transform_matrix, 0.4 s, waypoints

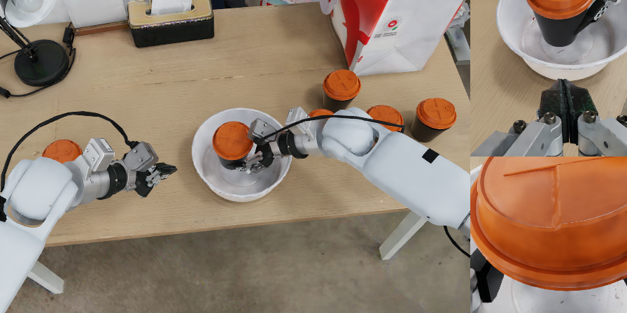R 647 -6 80, 31 71 -64, 91 -41 -1, 69. L 583 130 158, 35 -64 -69, -87 -49 0, 0. Camera 175 54 1004, 44 -6 -89, -13 -99 0
right matrix: 0.264 0.913 0.312 0.647 0.577 -0.409 0.707 -0.006 0.772 -0.007 -0.635 0.080; gripper: 0.069
left matrix: 0.334 -0.874 0.353 0.583 -0.600 -0.486 -0.635 0.130 0.727 0.001 -0.687 0.158; gripper: 0.000

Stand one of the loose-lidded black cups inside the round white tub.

right matrix: 0.221 0.940 0.261 0.654 0.607 -0.342 0.718 0.005 0.764 0.000 -0.646 0.044; gripper: 0.058
left matrix: 0.279 -0.928 0.246 0.614 -0.697 -0.372 -0.613 0.107 0.660 0.000 -0.751 0.166
